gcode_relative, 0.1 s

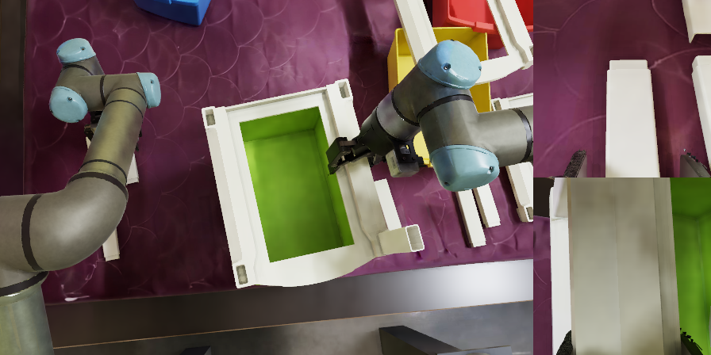R 472 -98 375, -22 35 -91, -4 93 36, 67. L 656 431 29, -50 -6 -86, -12 99 0, 65. Camera 299 76 1229, 19 -2 -98, -10 -99 0

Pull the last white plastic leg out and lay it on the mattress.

T1 G91 G1 X0.0 Y0.0 Z0.0 A0.0 B0.0 C0.0 S40.0
T2 G91 G1 X0.3 Y0.0 Z6.0 A0.0 B0.0 C0.0 S65.6
